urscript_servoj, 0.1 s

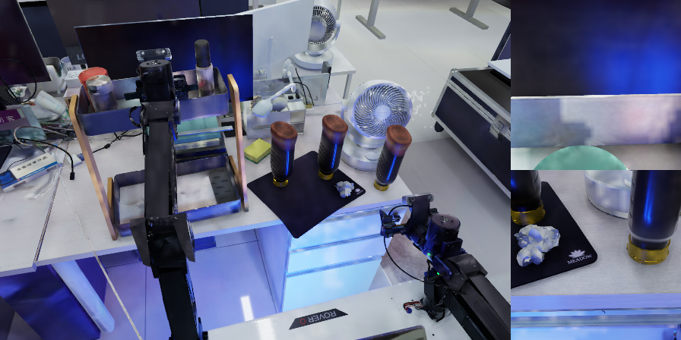R joints 0 4 1 -11 1 2, 240 -304 102, 96 -3 -27, -4 -100 -3, 88. L joints -4 103 118 -25 -5 0, 540 274 416, 97 0 -22, 0 -100 0, 45. Camera -286 236 867, 71 -17 -69, -24 -97 0
servoj([-0.0044, 0.0730, 0.0172, -0.1850, 0.0254, 0.0430]) # right
rq_move(0) # right
servoj([-0.0782, 1.7944, 2.0519, -0.4440, -0.0819, -0.0054]) # left
rq_move(123) # left

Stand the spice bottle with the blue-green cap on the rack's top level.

servoj([-0.0198, 0.2832, 0.0932, 0.0183, 0.0824, 0.0427]) # right
servoj([-0.0783, 1.7932, 2.0468, -0.4399, -0.0821, -0.0051]) # left
rq_move(6) # left
